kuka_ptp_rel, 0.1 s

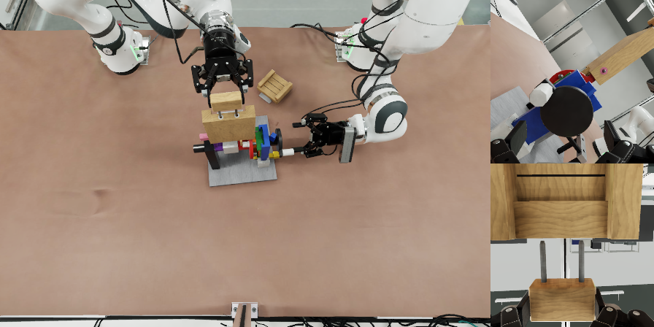R joints 35 6 25 -122 -115 118 -48, 500 -22 439, 99 13 -2, -13 99 -1, 69. L joints -27 29 14 -135 -111 92 105, 462 165 169, 11 -99 0, -56 -6 83, 89. Camera 827 30 932, -34 -2 -94, 0 100 -2

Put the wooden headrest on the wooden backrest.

R: PTP_REL {A1 0.09, A2 0.38, A3 0.07, A4 0.01, A5 -0.19, A6 -0.36, A7 0.32}
R: GRIP(28.4)
